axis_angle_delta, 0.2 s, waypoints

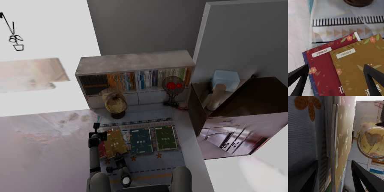R 398 178 35, 90 31 -32, 30 11 95, 54. L 548 315 116, 66 -7 -75, -7 -100 3, 90. Camera -113 -13 1204, 70 -4 -71, -8 -100 -3

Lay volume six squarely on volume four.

right position: 2.0 0.9 0.7; rotation: 0.60 -0.79 0.12 0.8; gripper: 5.3
left position: 0.0 0.0 0.0; gripper: 8.9
